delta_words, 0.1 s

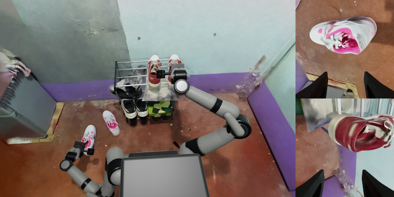R 145 707 597, 7 85 52, -1 -52 86, 45. L -511 1186 341, -11 90 41, -19 39 -90, 44. Camera 1448, -2 84 54, 100 2 0

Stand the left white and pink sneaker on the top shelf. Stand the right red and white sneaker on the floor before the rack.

R left 6 up 1 away 9 tipnear 1 cw 2 tipleft 2 open 1 L left 9 down 25 near 3 tipnear 1 ccw 5 tipright 3 open 2
